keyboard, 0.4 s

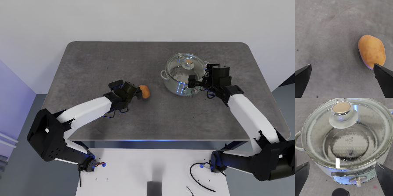R 255 635 502, -21 63 75, 98 18 12, 88. L -98 719 461, 3 74 67, 95 -22 21, 88. Camera 834, 1 85 53, 100 -1 0

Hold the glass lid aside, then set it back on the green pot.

R> a11 r16 w46 k6 q3 l6 L> d44 f3 w29 k10 q1 j2
